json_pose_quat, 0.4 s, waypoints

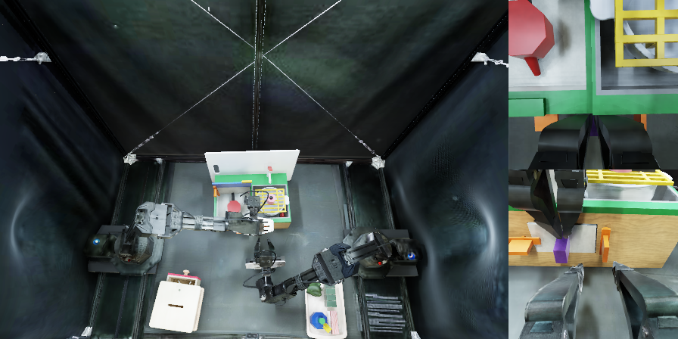R 33 -41 67, 97 5 -22, 7 -100 6, 29. L 83 4 80, 29 1 -96, 3 -100 0, 0. Camera -219 17 1239, 44 -1 -90, 1 -100 2
{"right": {"position": [0.033, -0.041, 0.067], "rotation": [0.001, 0.779, 0.043, 0.625], "gripper": 0.029}, "left": {"position": [0.083, 0.004, 0.080], "rotation": [0.002, -0.989, -0.016, -0.146], "gripper": 0.000}}

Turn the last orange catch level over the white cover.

{"right": {"position": [0.071, -0.048, 0.058], "rotation": [-0.010, 0.774, 0.028, 0.632], "gripper": 0.030}, "left": {"position": [0.082, 0.004, 0.080], "rotation": [0.001, -0.989, -0.020, -0.145], "gripper": 0.001}}
